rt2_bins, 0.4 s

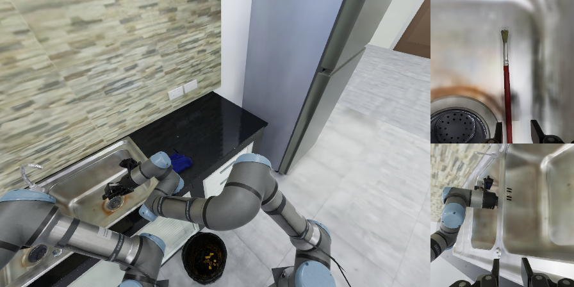R 374 468 121, -23 86 -45, 33 -36 -87, 26. L 320 894 -157, 15 -21 -97, 59 -77 26, 33. Camera -53 5 872, 68 -3 -73, -8 -100 -3

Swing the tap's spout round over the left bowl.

0 128 128 128 128 128 128 179 129 128 129 128 128 128 155
